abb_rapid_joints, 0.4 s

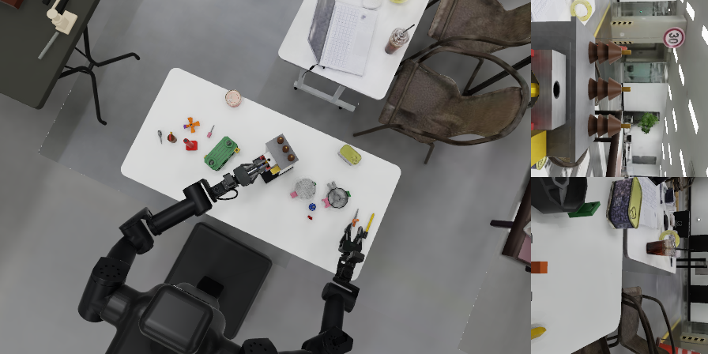R joints -19 -52 63 -55 -73 -34 6, 515 -469 54, 95 9 -29, 9 -100 0, 35. L joints -16 18 -40 -81 24 -8 1, 570 8 192, 84 -54 1, -54 -84 0, 10. Camera 423 -72 1383, 9 4 -100, 45 -89 0
T_ROB_R: MoveAbsJ [-19.1,-52.4,63.3,-55.3,-73.2,-34.5,5.7], vmax, fine, tool0;
T_ROB_R: g_MoveTo 34.9;
T_ROB_L: MoveAbsJ [-16.1,18.4,-39.6,-81.0,23.6,-8.4,1.3], vmax, fine, tool0;
T_ROB_L: g_MoveTo 10.0;

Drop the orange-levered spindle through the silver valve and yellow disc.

T_ROB_R: MoveAbsJ [-21.4,-49.3,63.1,-50.4,-73.2,-33.5,7.8], vmax, fine, tool0;
T_ROB_R: g_MoveTo 34.6;
T_ROB_L: g_MoveTo 0.0;
